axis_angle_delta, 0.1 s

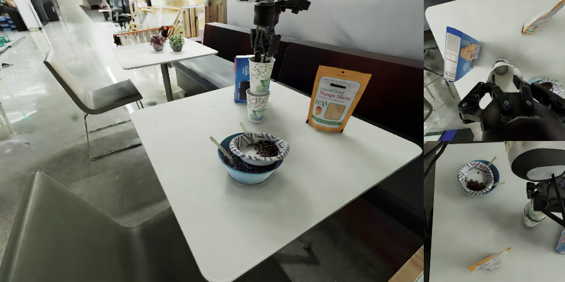R 666 -43 217, 2 -3 -100, -98 18 -3, 54. Camera 121 441 422, 71 -37 -60, -48 -88 -4

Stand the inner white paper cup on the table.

position: -5.0 0.8 3.2; rotation: 0.69 0.69 -0.24 2.1; gripper: 5.5
